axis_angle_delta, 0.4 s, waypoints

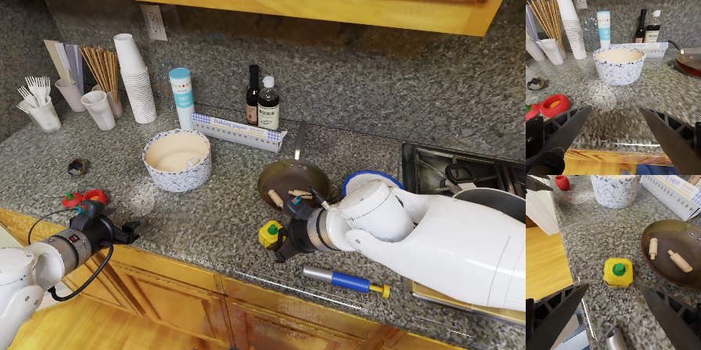R 462 21 75, 32 49 -81, 84 -54 0, 77. L 442 397 72, 86 -5 -51, -8 -100 -4, 77. Camera 87 -15 668, 68 15 -72, 21 -98 0

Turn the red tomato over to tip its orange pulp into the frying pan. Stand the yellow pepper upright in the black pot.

right position: 0.0 0.0 0.0; rotation: -0.90 -0.30 -0.32 0.1; gripper: 7.7
left position: -0.6 14.0 -2.3; rotation: -0.12 -0.60 0.80 14.6; gripper: 7.8
